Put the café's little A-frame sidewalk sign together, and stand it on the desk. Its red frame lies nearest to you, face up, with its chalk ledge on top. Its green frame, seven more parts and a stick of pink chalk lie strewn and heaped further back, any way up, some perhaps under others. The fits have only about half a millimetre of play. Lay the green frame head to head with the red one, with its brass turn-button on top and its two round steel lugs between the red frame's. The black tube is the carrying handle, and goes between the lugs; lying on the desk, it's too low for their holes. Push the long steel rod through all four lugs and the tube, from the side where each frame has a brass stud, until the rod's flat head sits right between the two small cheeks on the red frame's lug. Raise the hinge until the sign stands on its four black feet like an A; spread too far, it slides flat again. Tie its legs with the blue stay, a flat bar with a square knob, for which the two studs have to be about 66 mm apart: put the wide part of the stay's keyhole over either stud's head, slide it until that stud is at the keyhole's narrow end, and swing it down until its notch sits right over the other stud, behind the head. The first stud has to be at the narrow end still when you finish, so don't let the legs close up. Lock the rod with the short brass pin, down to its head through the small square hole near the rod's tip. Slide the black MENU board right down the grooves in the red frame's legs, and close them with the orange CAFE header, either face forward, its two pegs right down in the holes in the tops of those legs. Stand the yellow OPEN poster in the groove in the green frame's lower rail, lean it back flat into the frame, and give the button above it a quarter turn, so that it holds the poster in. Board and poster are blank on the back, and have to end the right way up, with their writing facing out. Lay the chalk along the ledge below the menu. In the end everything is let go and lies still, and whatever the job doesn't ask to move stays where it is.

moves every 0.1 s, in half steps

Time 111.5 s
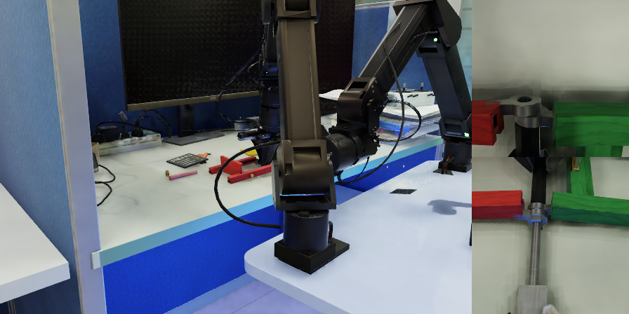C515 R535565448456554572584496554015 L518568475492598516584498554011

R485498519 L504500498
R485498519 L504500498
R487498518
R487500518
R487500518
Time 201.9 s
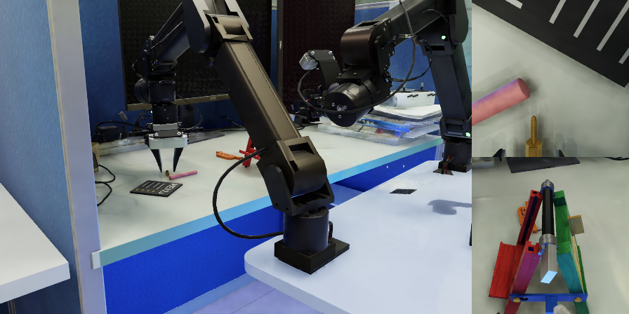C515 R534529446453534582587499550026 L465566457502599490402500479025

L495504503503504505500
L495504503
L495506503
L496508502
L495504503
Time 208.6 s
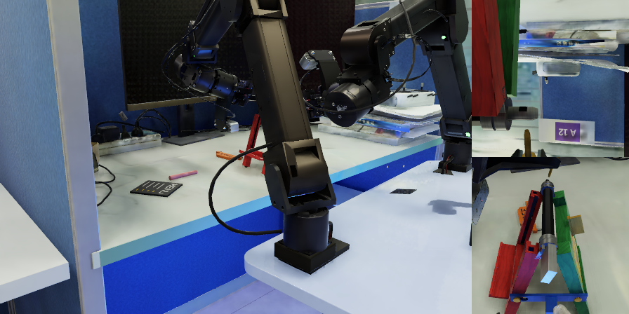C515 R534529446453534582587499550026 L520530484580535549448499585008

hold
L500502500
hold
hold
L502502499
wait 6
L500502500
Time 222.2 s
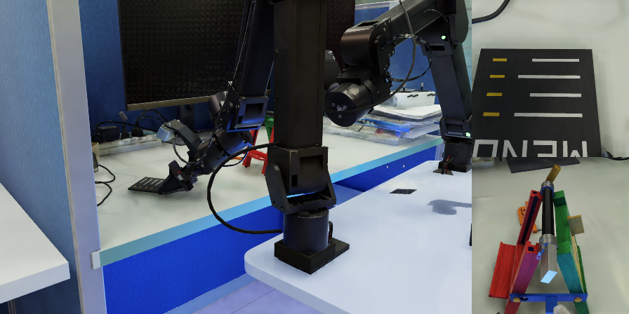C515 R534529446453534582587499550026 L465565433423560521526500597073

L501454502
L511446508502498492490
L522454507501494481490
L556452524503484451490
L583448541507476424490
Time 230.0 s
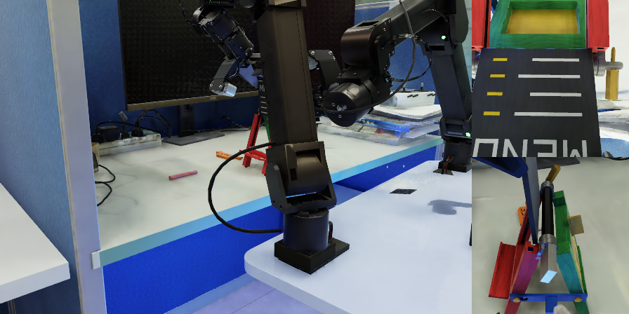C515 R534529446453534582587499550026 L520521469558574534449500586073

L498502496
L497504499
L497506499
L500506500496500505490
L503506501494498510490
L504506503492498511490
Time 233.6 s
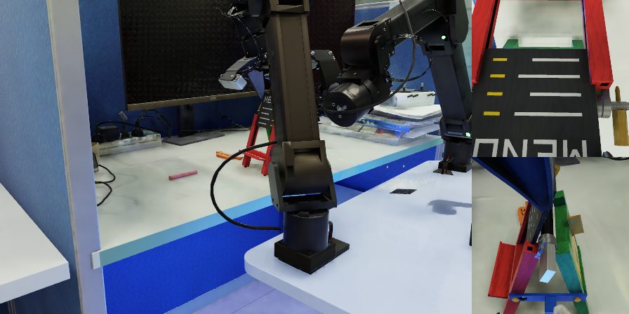C515 R534529446453534582587499550026 L523527470531593518449500586073

L499506498
L497508499
L499508498501502497490
L500508500
L499510498
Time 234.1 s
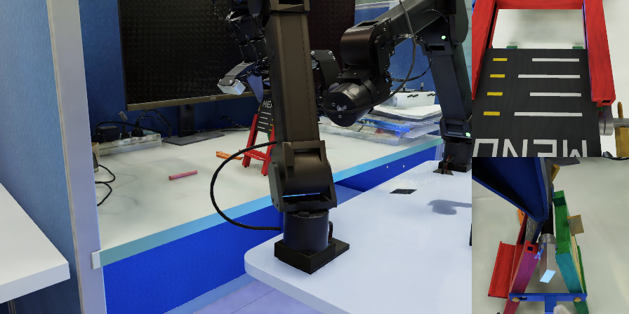C515 R534529446453534582587499550026 L522530470531593518449501586073

L499510498
L499508498
L497508499
L497508499
L499508498
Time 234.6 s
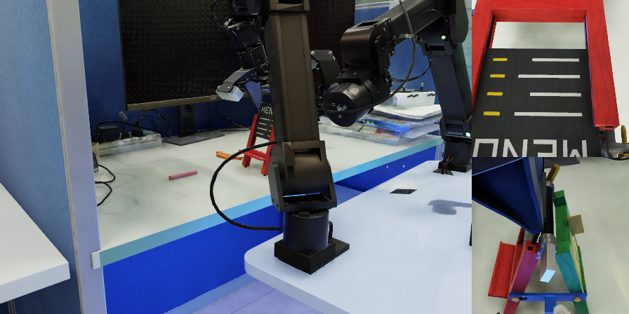C515 R534529446453534582587499550026 L521533469532593517449501586073

L499510498
L499510498
L499504498
hold
hold
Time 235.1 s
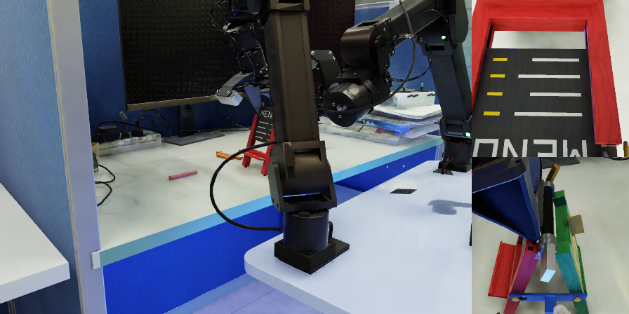C515 R534529446453534582587499550026 L521535469532593518449501586073

L502496499
L502496499
L502496499
hold
hold
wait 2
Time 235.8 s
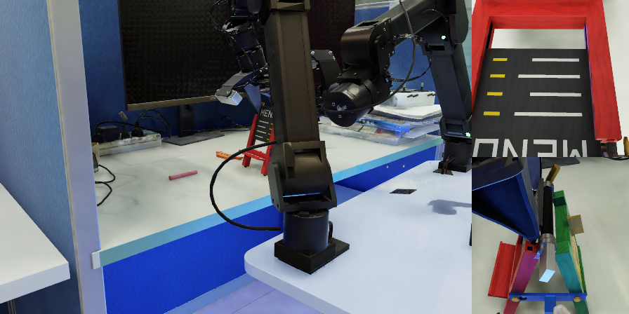C515 R534529446453534582587499550026 L521535469532593518450500586073

L500500500500500500514
L500500500500500500513
L500500500500500500510
hold
hold
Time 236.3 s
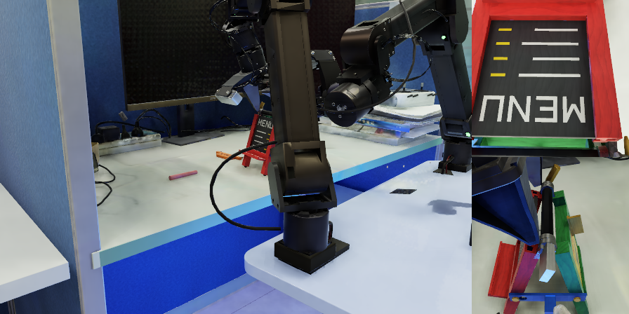C515 R534529446453534582587499550026 L521535469532593518450500586084

hold
L492478498
L483456493500502500500
L474454498509524509500
L473468505515542515500
L468488517527564524500
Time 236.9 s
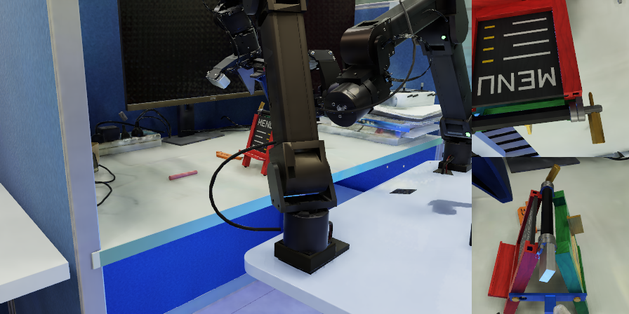C515 R534529446453534582587499550026 L516526470530593522465489593084

L468500524534578529500
L466508530539586531500
L466512534541586530500
L465520532541586530500
L466524534541588530500
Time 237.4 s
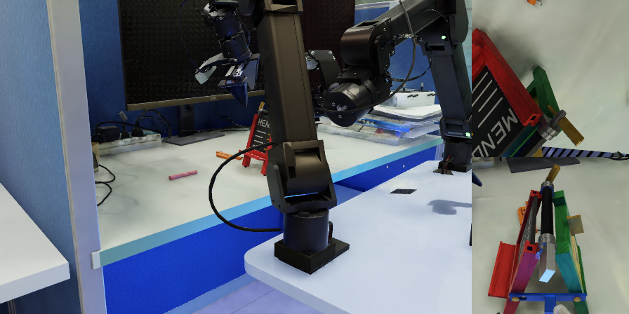C515 R534529446453534582587499550026 L507527477527591533532459585084

L467530536542588532500
L468534538542588532500
L468540538544588531495
L470542537544588531495
L468546538544588531500
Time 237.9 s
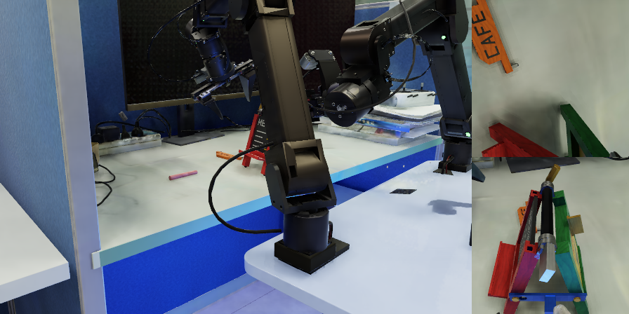C515 R534529446453534582587499550026 L499536486532585541584454529080

L470550537546588530500
L471556536546588530500
L470558537546588530500
L471564536546588530500
L472566533546586530500
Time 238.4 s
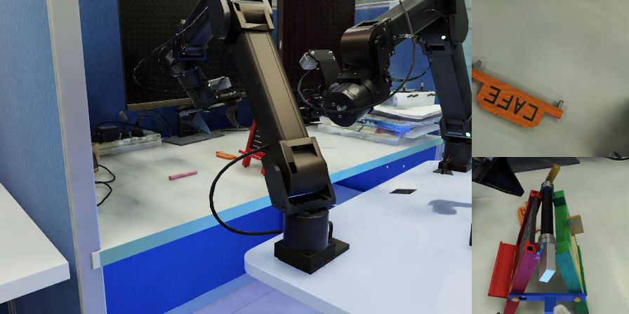C515 R534529446453534582587499550026 L493550494543579543587477456080

L478566527539576527500
L481564524535568522500
L492538515522542511500
L503514505511518503500
L505496504506506499500
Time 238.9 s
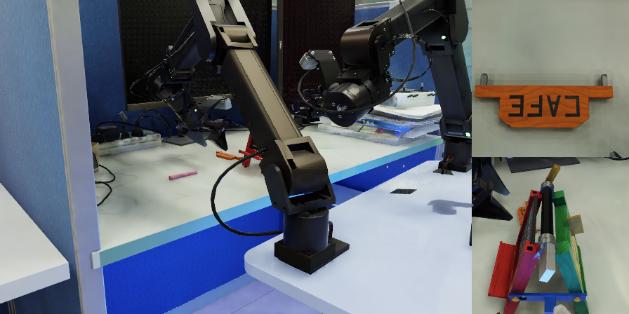C515 R534529446453534582587499550026 L489560497548578541568496427080

L505494504
L505494504
L505494504
L502494504
L502496504
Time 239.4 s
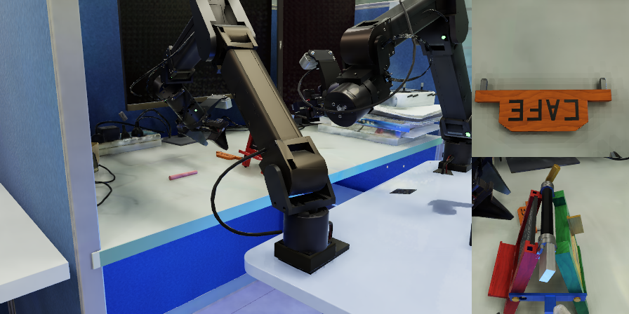C515 R534529446453534582587499550026 L489560497549577541567497426080

hold
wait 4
L504504503
L507506505501498502500
L510510506
L509510504502496504500
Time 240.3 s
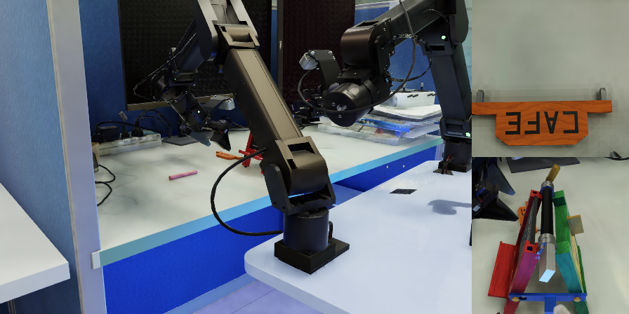C515 R534529446453534582587499550026 L492561498549576542567498426080

L508510502
L505508504502496504500
L505510504502496504500
L505512504
L505510504502496504500
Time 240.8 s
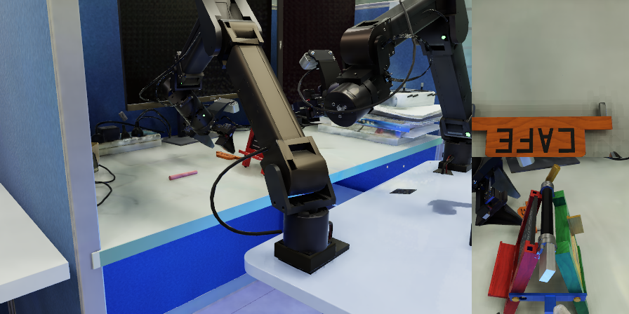C515 R534529446453534582587499550026 L494562499548575545568501426080

L502512504
L499514503
L499518503
L500516500
L500518500
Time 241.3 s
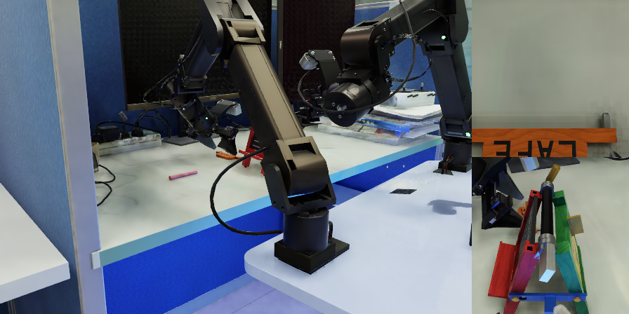C515 R534529446453534582587499550026 L495564500547575547568503427080

L499522498
L499524498
L499526498
L496528497
L496528497
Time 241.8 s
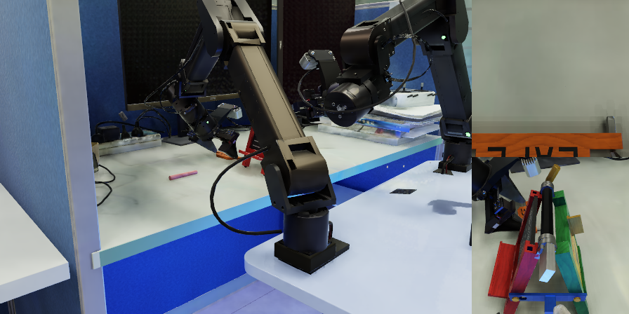C515 R534529446453534582587499550026 L496566501547575547568503427080

L495526496
L495520496
L495518496
L495518496
L495518496
L495520496
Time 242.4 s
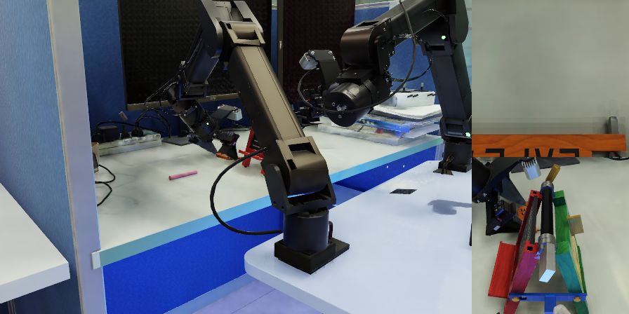C515 R534529446453534582587499550026 L496567501547574547568503427080

L495522496
L500500500500500500500
hold
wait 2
L499504498496500497500
L497506499494498494500
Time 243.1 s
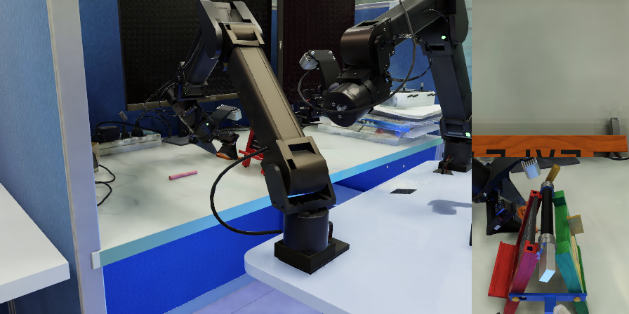C515 R534529446453534582587499550026 L496567501548574547568502427080

L496506497494498494460
L498504496495500496460
L498504496497500499460
L500504496497498499460
L498504496497498499460
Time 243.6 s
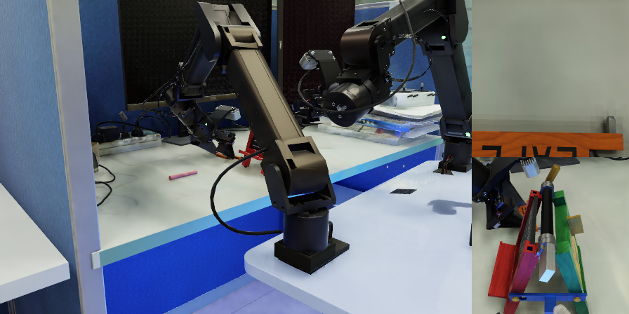C515 R534529446453534582587499550026 L495567502549573546568500427059

L498504496497498499460
L500504496
L498504496
L498504496
L500504496
L500504496
L500504496
L498504496
L500502496
hold
L501476497
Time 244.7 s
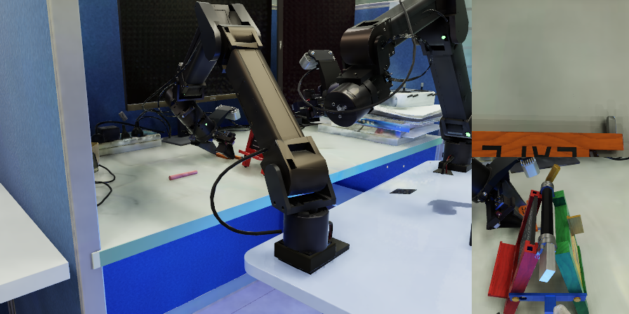C515 R534529446453534582587499550026 L495567501549574546569500427059

L502452499
L505428497494488494490
L512406505494480489490
L522392499484456479490
L533392489471436468490
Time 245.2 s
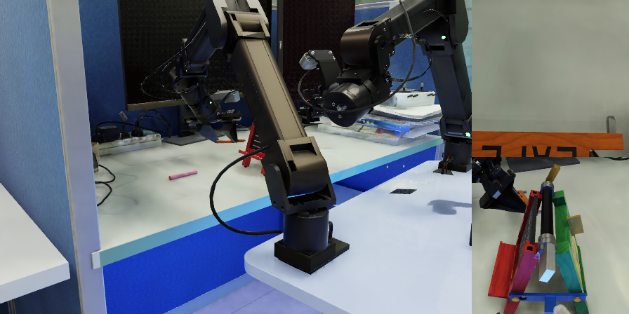C515 R534529446453534582587499550026 L497555496545578542582482446059

L534400484464422463490
L532408483461420462490
L531416481461418462490
L532418483463418461490
L532422483464418463490
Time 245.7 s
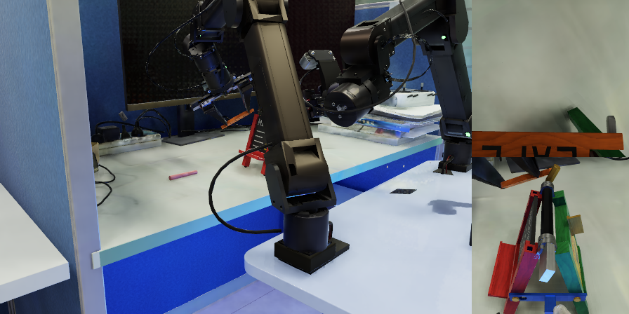C515 R534529446453534582587499550026 L503539488539583539585451518059

L533428482464420463490
L534436479461420462490
L535440481461418462490
L534448479461418462490
L534452479461418462490
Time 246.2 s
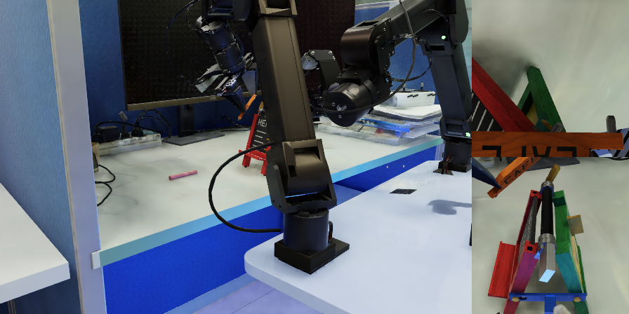C515 R534529446453534582587499550026 L509531479538587531537455581059

L534460479463418461490
L539464479463418461490
L539472479463420461490
L540476481462420459490
L534486487469430464490
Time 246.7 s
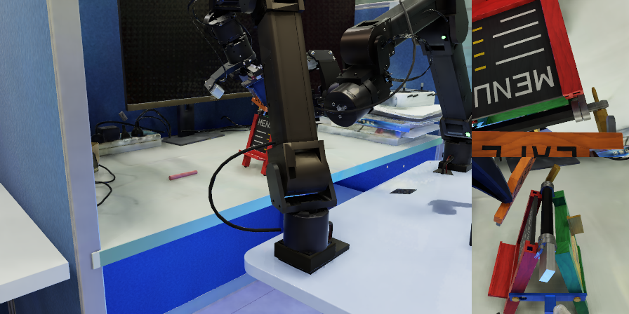C515 R534529446453534582587499550026 L517528469542588524469489594059

L530494493474440469490
L521490505491466480490
L514484513505486488490
L509478518512498493490
L509478518513500495490
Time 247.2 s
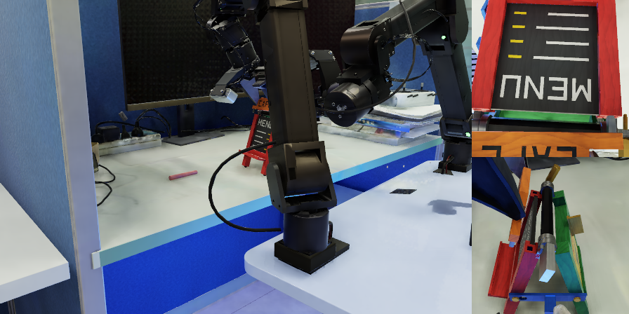C515 R534529446453534582587499550026 L520530467544587523448504585059

L509478518513502495490
L509480518513502495490
L507484512510502497490
L504490507506502499490
L502494504
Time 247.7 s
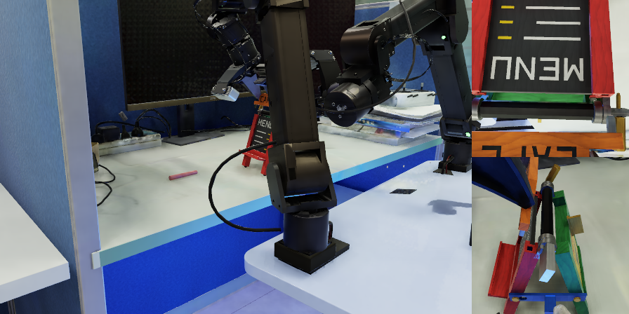C515 R534529446453534582587499550026 L521528469546585527448501586059

L501496502
hold
hold
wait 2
L504506503
L505512504498502501490
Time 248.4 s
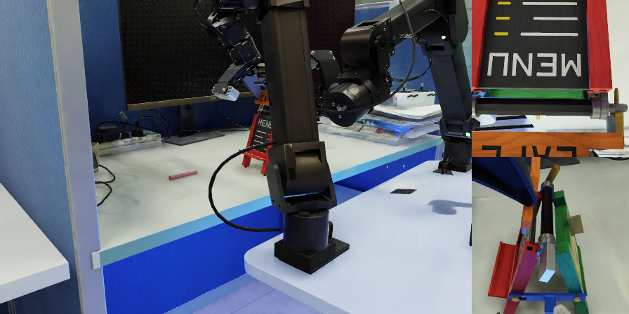C515 R534529446453534582587499550026 L521527469546585528449500586059

L504514503
L503516501496500502490
L504518503
L501520502
L498518501
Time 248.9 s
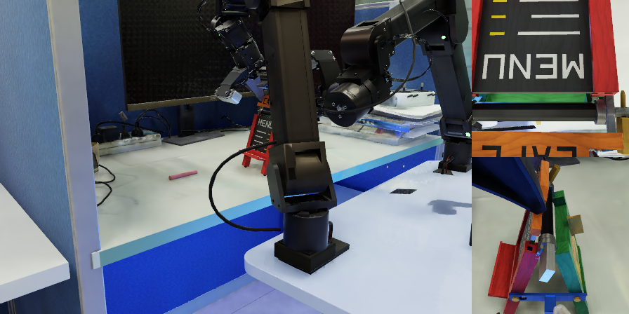C515 R534529446453534582587499550026 L522529470546585527450499587059

L495516498
L495514498496498502490
L495512498
L495510498
L495510498
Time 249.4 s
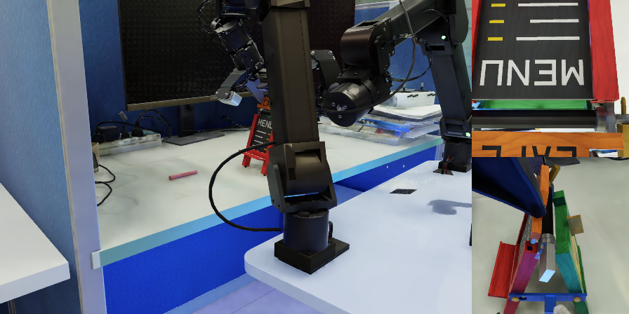C515 R534529446453534582587499550026 L522530470546585527450499587059

L495510498
L496508497
L497506499
hold
hold
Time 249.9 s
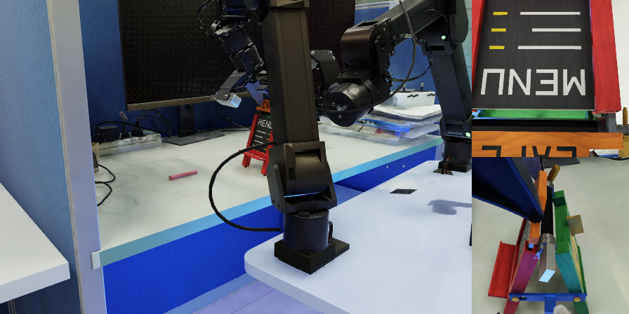C515 R534529446453534582587499550026 L522532470545585526450500587059

hold
hold
L498502501
L496504500
L496504500
L497502499
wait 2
L501502497
hold
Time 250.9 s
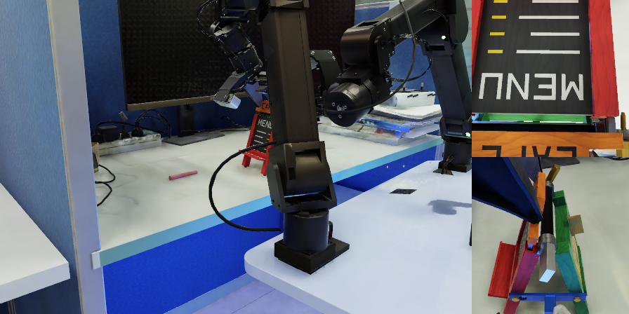C515 R534529446453534582587499550026 L522532470545585526450501586059

L499504498
L498502501
L498502501
L497502499
L497504499
L497506499
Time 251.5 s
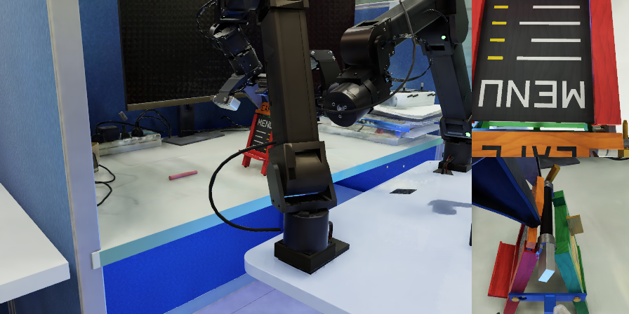C515 R534529446453534582587499550026 L521533469545585526450501586059

L499506498
L499504498
L499502498
L497504499
L497504499
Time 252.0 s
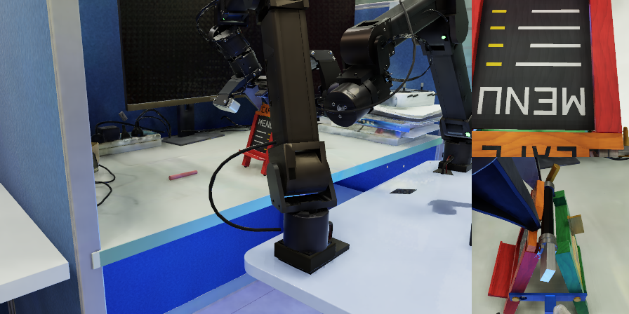C515 R534529446453534582587499550026 L521534469546585526450500587059

L497504499
L497504499
L497504499
L496504497
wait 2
L499502498498500501514
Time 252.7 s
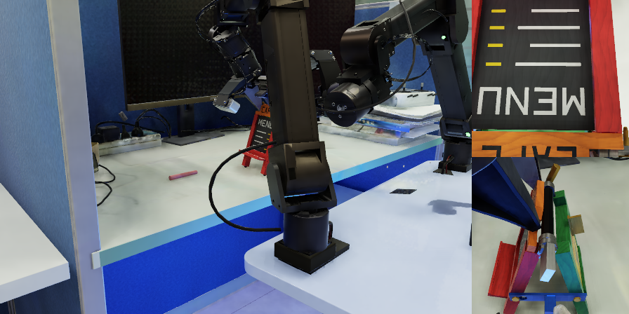C515 R534529446453534582587499550026 L521534469546585527450500587060

L499502498498500501514
L499502498498500501511
L504496500
L505494502
L505494502
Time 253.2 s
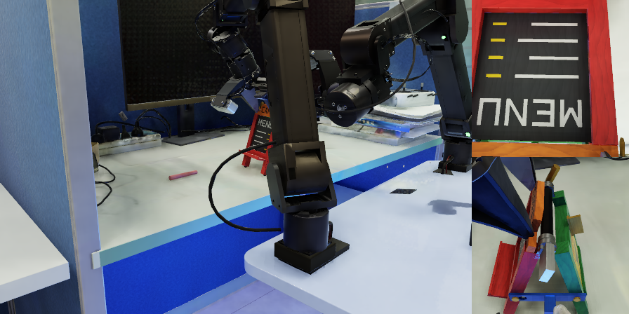C515 R534529446453534582587499550026 L520535469544586525449501586071

L504496503
L494474497
L482454492504502498500
L468464483502512504500
L459484479501520511500
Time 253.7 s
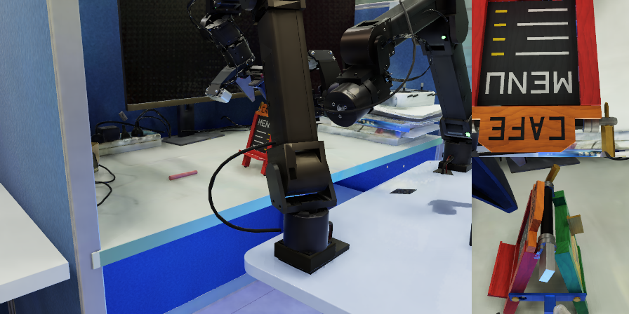C515 R534529446453534582587499550026 L516528468545585526453498588071

L439526471501546527506
L420554466506568540506
L410570464508580548507
L409568465510584549505
L406568469510586549507
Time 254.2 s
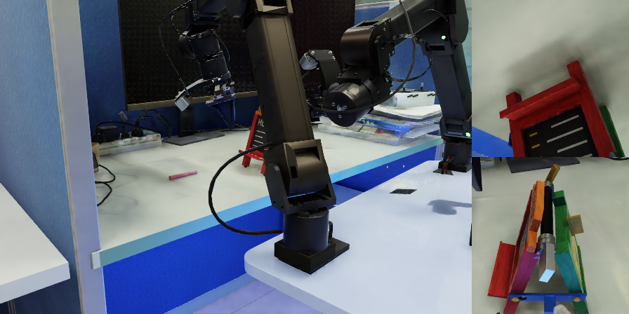C515 R534529446453534582587499550026 L496541460527596511506487599081

L403566472510586549505
L403564475511584551505
L401560476511584551500
L406550482512578548500
L416544486512572544500
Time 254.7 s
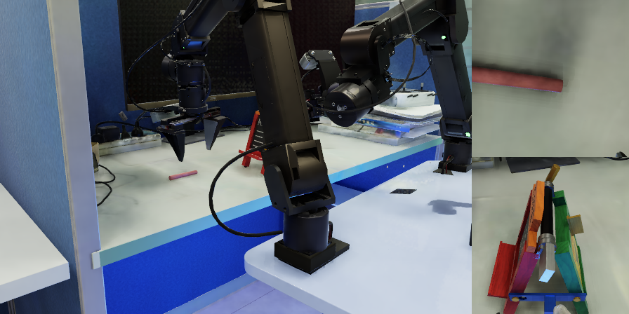C515 R534529446453534582587499550026 L476557454499600510566493575087

L446522497509544529500
L473502505506520515500
L489492508504506507500
L495494503
L495494503
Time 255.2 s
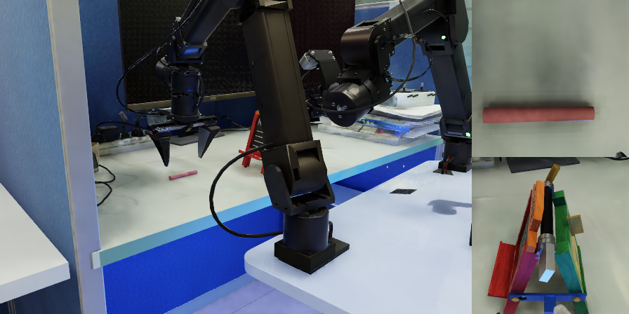C515 R534529446453534582587499550026 L471559454493599513576497565087

L495494503
L495496503
L496498502
hold
hold
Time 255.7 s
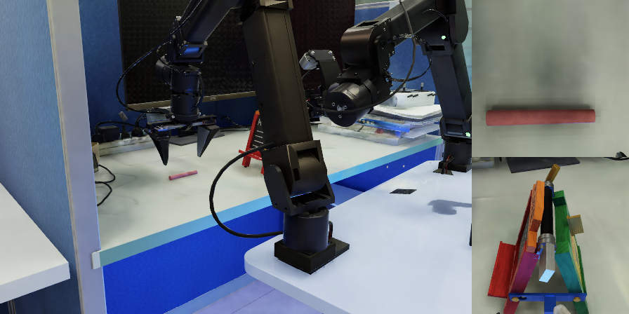C515 R534529446453534582587499550026 L470558454491599514576498565087

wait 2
L499504503
L499512503498498501500
L499516503
L501520502497496499500
L500522500499494498500
L500520500
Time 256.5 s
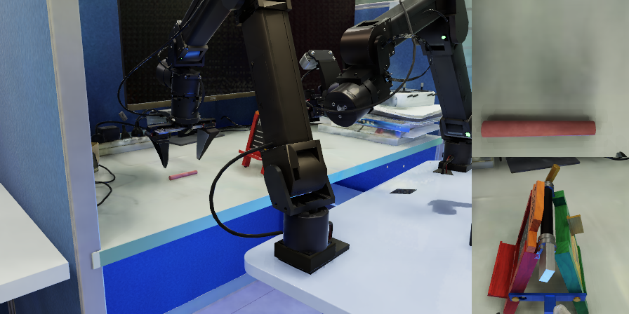C515 R534529446453534582587499550026 L470560455490599514575498566087

L501518502
L499520503497496499500
L500520500
L500520500497496499500
L501520502
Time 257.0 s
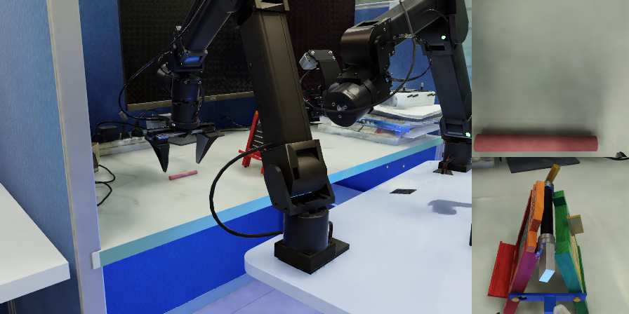C515 R534529446453534582587499550026 L469563456490599513574499567087

L502518499499496498500
L502518499
L502520499
L501520497
L501522497
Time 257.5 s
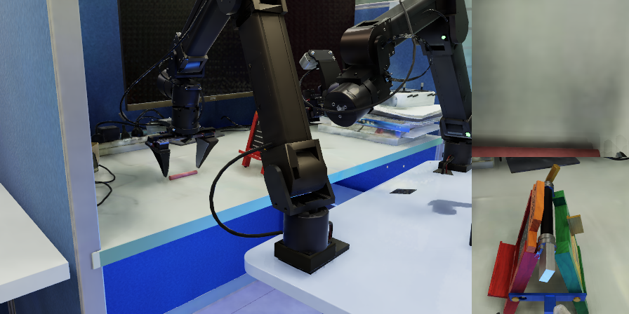C515 R534529446453534582587499550026 L469566456489599513574499567087

L499522498
L501518497
L501516497
L501518497
L502520495
